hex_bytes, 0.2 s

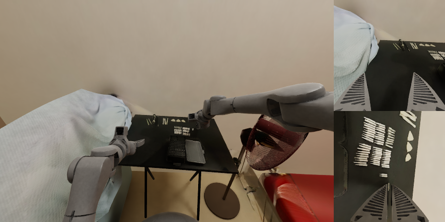R 219 572 769, 0 80 60, -1 -60 80, 9. L -191 515 557, 0 54 84, 100 0 0, 119. Base. Camera 598, 0 50 86, 100 0 0

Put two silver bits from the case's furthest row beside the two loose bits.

80B7FF7FB80680D815F0380080080080080080002F800800800
